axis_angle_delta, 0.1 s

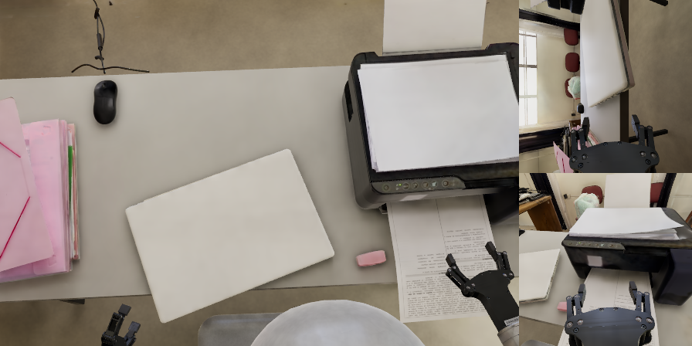R 246 -325 191, 92 25 -30, 25 -97 -3, 71. L 162 319 47, 87 -36 -34, -38 -6 -92, 70. Camera 103 60 1147, 31 -1 -95, -3 -100 0

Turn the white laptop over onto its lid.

left position: -1.3 -2.2 -1.3; rotation: 0.36 -0.90 -0.26 5.9; gripper: 7.1
